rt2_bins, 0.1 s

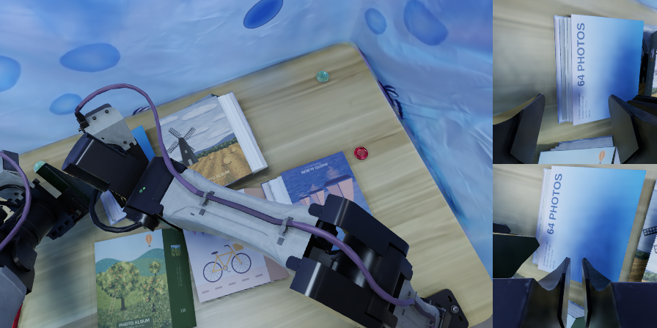R 416 123 81, 61 24 -76, 24 -96 -12, 13. L 424 211 61, 64 -41 -65, 4 -82 57, 71. Camera 149 -2 762, 30 -11 -95, -38 -93 -1

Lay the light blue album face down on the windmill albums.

0 129 126 125 128 129 125 219 129 124 125 127 129 128 43
